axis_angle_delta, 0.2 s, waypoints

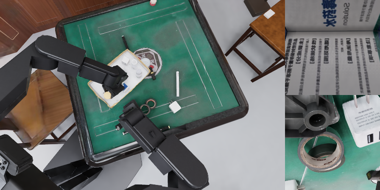R 391 -107 93, 46 4 -89, 28 94 19, 78. L 375 87 28, -52 10 -85, -9 -99 -6, 40. Camera 292 -211 926, 20 16 -97, 60 -80 -1

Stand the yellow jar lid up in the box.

right position: 0.0 0.0 0.0; gripper: 7.9
left position: 0.1 0.0 -0.2; rotation: 0.45 -0.88 -0.15 0.3; gripper: 3.5
